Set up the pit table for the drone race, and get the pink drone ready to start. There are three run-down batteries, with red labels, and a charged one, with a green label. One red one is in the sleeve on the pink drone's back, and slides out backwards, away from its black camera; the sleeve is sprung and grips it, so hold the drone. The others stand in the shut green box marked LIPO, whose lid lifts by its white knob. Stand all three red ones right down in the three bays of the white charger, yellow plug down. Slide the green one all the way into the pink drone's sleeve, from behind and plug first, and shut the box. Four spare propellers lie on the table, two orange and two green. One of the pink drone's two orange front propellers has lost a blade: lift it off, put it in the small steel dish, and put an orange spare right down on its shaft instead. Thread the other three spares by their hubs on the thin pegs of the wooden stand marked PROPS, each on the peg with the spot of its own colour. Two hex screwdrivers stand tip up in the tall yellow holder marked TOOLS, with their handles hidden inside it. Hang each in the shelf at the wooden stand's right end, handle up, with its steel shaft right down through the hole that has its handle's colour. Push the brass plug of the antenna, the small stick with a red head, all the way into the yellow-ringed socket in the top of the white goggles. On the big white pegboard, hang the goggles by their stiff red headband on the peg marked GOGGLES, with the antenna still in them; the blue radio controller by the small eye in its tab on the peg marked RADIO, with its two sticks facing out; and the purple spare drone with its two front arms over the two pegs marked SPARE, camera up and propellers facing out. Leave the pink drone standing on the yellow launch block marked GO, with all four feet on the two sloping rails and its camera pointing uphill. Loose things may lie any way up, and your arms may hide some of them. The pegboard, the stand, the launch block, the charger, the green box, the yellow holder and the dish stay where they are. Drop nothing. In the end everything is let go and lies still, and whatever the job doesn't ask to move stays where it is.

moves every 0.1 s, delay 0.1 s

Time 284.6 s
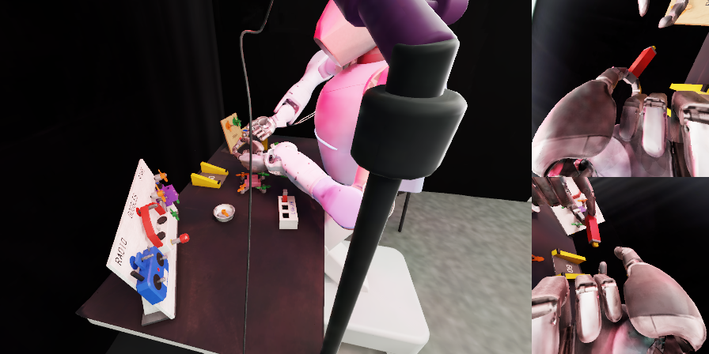C534 R480601490448488415544411486030e572545563 L474600462458474587433574490015e557599361

R506502501505498502500 L504501492491504506500
R506502501505497503500 L504501492491504506500
R510503500507495504500 L506501490488505509500
R507502500504497502500 L504501492492504506500
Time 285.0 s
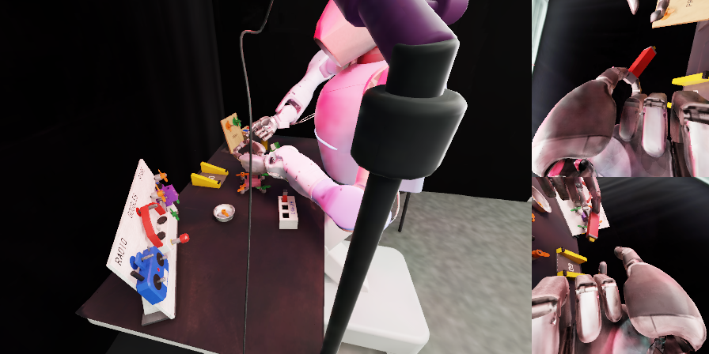C534 R483602491453493412550415481030e574544564 L476601458466485593424563483015e555594353

R507502500505498503500 L504501493492504506500
R510502500507496504500 L506501490488505509500e499488484
R506501501505497502500 L504501492491504506500e502493489
R507502501505497503500 L505502492491504505500
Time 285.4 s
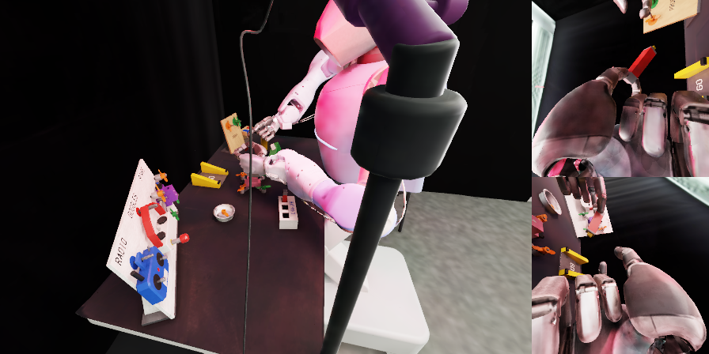C534 R487603490459498409555420476030e576543564 L479602455474496596417552480015e553588347

R510503500507496504500 L507502490488505508500
R506502501504498503500 L504501492492504506500
R506501501505497503500 L504501492492504506500
R510502500507496504500 L506501490488505509500
